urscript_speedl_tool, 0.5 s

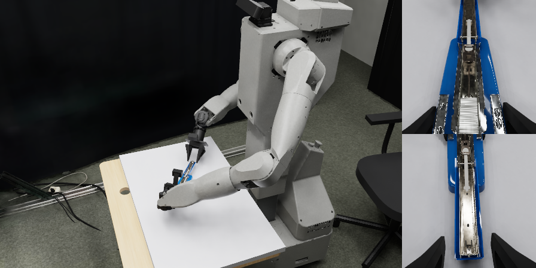R -39 1270 1640, -22 64 -74, -95 1 30, 41. L -90 1298 1466, 24 46 86, 96 0 -27, 58. Camera 1311, 0 56 83, 100 0 0

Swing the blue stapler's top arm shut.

speedl(in_tool([-0.021, -0.003, 0.020, 0.00, -0.01, -0.03]), a=5) # right
rq_move(136) # right
speedl(in_tool([0.000, 0.000, 0.000, 0.00, 0.00, 0.00]), a=5) # left
rq_move(204) # left
